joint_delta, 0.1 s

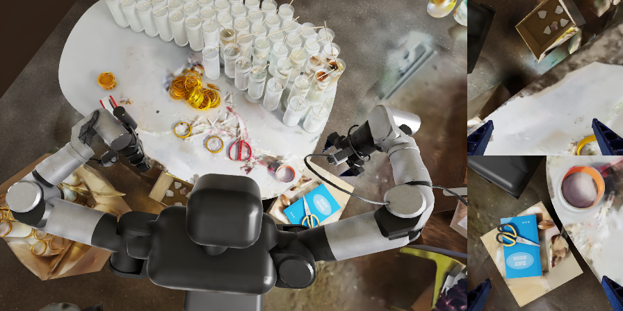R joints 45 -127 -43 -80 43 -88 -34, 317 -395 177, -20 31 -93, 84 54 -1, 102. L joints -44 96 -27 -120 101 88 -72, 303 318 133, 0 0 -100, 86 51 0, 92. Camera -7 -45 1110, 33 2 -94, 7 -100 1

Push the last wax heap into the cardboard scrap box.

R500500500500500500500501 L497490515528500524514511
